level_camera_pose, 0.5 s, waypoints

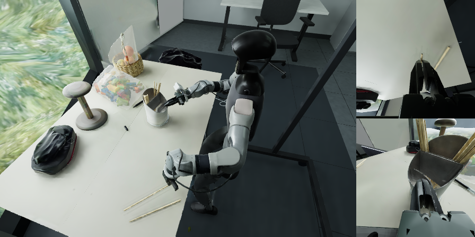R -61 639 705, -91 23 -35, -36 0 93, 0. L -32 713 322, -15 99 -4, 51 4 -86, 3. Camera 757, 0 72 69, 100 0 0
R485660426409523465464500593000 L492678330485599496551504414003

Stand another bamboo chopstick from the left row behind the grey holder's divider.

R485661427410526466465501594000 L484649364474588539575544451000
